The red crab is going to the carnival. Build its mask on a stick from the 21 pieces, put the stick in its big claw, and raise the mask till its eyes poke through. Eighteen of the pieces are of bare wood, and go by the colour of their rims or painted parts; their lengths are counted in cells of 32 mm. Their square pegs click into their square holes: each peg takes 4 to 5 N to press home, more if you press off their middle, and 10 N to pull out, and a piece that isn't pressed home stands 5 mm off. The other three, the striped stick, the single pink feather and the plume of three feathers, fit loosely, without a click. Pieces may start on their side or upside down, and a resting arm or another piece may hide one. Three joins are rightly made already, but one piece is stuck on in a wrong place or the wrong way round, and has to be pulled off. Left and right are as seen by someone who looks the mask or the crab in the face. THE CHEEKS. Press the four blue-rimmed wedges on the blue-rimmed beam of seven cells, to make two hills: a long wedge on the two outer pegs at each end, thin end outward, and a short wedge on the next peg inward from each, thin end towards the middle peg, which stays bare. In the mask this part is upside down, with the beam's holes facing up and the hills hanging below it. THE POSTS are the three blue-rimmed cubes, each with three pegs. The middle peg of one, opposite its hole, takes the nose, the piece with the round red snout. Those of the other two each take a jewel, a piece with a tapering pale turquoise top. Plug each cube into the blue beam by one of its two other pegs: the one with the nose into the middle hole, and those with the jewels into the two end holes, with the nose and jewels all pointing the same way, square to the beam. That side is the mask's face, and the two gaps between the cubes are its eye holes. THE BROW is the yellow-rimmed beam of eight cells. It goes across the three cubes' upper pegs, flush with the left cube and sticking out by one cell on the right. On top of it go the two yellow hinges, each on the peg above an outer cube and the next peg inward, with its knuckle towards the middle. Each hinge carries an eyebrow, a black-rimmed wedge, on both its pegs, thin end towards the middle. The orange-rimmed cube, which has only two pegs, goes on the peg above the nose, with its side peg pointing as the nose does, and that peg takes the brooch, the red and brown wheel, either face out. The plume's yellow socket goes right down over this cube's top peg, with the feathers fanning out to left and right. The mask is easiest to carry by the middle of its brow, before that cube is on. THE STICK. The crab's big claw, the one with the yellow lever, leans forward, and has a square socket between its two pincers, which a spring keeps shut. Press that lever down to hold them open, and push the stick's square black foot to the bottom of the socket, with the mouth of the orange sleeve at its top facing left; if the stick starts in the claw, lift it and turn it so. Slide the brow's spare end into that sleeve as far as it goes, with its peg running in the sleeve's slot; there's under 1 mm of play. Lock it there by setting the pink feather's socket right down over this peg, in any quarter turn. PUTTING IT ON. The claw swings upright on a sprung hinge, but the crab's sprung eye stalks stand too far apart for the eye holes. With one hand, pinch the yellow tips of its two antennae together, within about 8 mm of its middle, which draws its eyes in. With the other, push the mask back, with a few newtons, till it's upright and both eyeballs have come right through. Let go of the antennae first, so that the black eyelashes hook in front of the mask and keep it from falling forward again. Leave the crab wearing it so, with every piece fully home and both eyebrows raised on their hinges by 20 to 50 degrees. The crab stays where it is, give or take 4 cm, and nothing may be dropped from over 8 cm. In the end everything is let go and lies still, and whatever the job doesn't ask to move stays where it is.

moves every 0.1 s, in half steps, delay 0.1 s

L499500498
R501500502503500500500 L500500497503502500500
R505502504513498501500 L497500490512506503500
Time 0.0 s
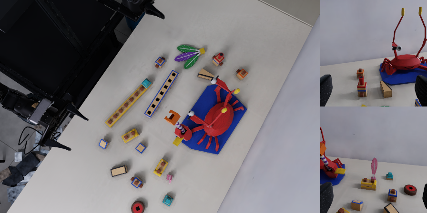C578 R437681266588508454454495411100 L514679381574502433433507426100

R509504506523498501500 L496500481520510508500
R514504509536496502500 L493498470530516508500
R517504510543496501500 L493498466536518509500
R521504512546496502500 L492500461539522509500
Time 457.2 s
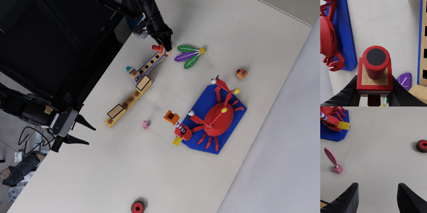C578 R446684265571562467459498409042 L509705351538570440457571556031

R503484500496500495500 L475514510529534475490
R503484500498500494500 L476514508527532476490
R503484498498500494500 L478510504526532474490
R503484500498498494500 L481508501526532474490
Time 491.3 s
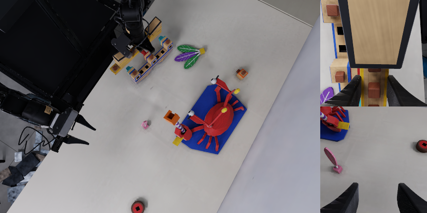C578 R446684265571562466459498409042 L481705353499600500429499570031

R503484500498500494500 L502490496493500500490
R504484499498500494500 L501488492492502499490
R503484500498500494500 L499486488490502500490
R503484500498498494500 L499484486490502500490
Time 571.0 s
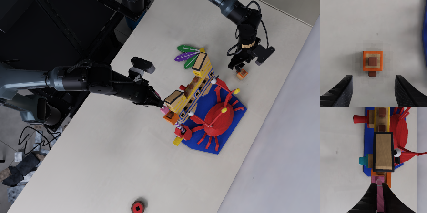C578 R500671292558582496570448451003 L588718339524594475429500430051

R498496501
R498496501
R498496501
R498496501
R498496501
R498496501
R500496500
R501494502501500502497
R504498499
R509502496502500499497
R511508495
R513510493
R514514495
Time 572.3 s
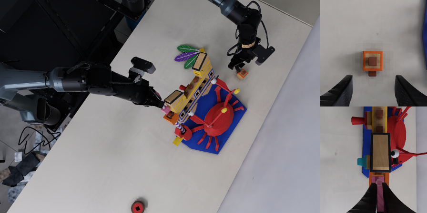C578 R501670292559581497570448451003 L588718339524594475429500430051

R512514496
R512512496
R509510499
R509506499
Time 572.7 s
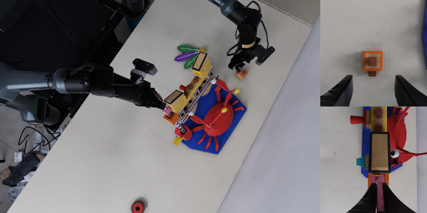C578 R502672291558581497570448451003 L588718339524594475429500430051

R507504500
R507504500
R507504500
R507504500
R507504500
R507504500
R504504499
hold
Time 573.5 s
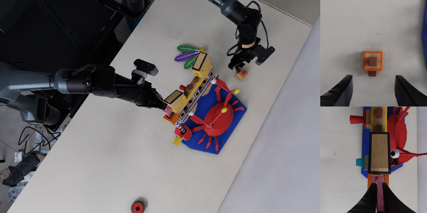C578 R503673291558581497570448451003 L588718339524594475429500430051

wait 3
R502502499
R502504499
R503508498
R504510495
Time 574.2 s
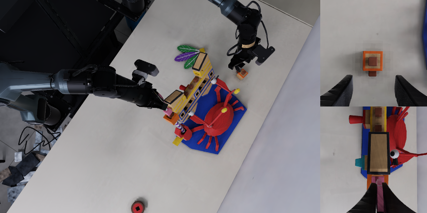C578 R503673291558581497570448451003 L588718339524594475429500430051

R502510496
R500512497
R499510498
R497508500
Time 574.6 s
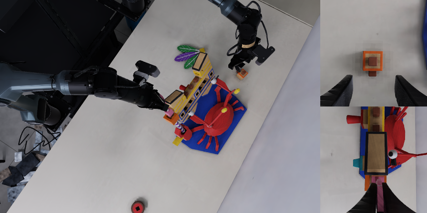C578 R504673290559581497570448451003 L588718339524594475429500430051

R497508500
R497508500
R497508500
R497508500
R497508500
R499508498
R499506498
R502508499
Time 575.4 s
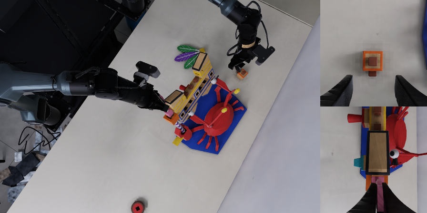C578 R504674290558581497570448451003 L588718339524594475429500430051

R502508499
R503510498
R500508497
R500508497
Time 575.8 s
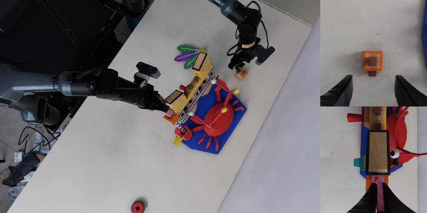C578 R504675290558581497570448451003 L588718339524594475429500430051

R502508499
R502508499
R502508499
R502508499
R502508499
R502508499
R502508499
R502506499
R502506499
R502506499
R502506499
R502506499
R502506499
R499508498
R497508500
R496508498
R494508499
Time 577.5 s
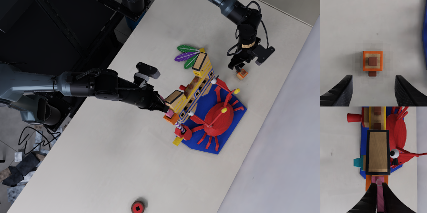C578 R504675290559581498570448451003 L588718339524594475429500430051

R494510499
R492510499
R495508496
R497506492
